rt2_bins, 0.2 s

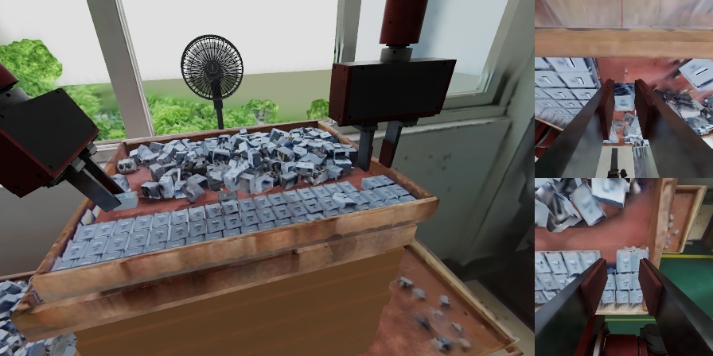R 411 -259 36, 0 0 -100, 3 -100 0, 33. L 438 149 17, 2 -40 -92, 100 4 1, 19. Base. Head -14 30. Camera 85 -11 216, 85 -18 -49, -22 -98 -2

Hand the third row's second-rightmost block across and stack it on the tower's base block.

0 128 128 127 128 128 128 164 128 128 127 128 128 128 255 128 128 128 128 128
